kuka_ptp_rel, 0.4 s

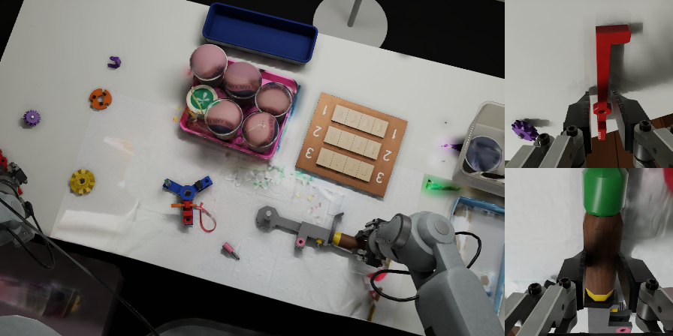R joints -58 61 -5 86 141 27 63, 327 -131 19, 0 27 -96, -100 5 1, 28. L joints 26 -24 82 -70 42 25 13, 295 632 11, 43 41 -80, -71 70 -3, 18. Camera 142 42 1317, 22 6 -97, 26 -97 0

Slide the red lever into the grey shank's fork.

R: GRIP(0.0)
L: PTP_REL {A1 -0.44, A2 3.11, A3 -1.22, A4 -3.97, A5 3.10, A6 -0.63, A7 1.17}
L: GRIP(0.0)
